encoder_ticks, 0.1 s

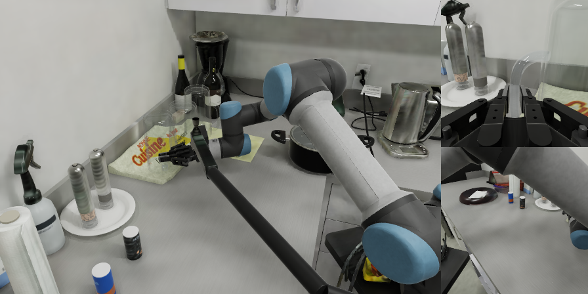R joints -224 -25 60 -22 18 -192, 802 -254 100, 87 48 -8, 48 -87 -1, 14. Camera 274 667 754, 28 -81 -51, -94 -33 0
-495,1768,2728,1802,2252,-142,14

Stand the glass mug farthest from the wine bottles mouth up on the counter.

-488,1727,2769,1784,2274,-127,0
